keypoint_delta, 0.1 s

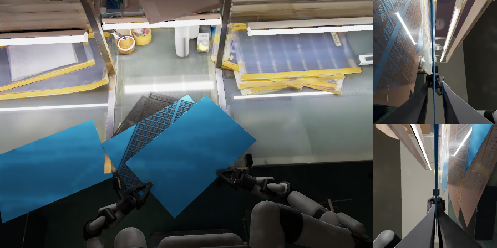R 122 1145 340, -93 -2 36, -2 100 1, 3. L -142 1146 290, 75 0 66, 0 -100 0, 20. Camera 1224, 0 90 43, 100 0 0

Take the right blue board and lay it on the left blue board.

R500500500500505500500496500 L500500500499520500499480500
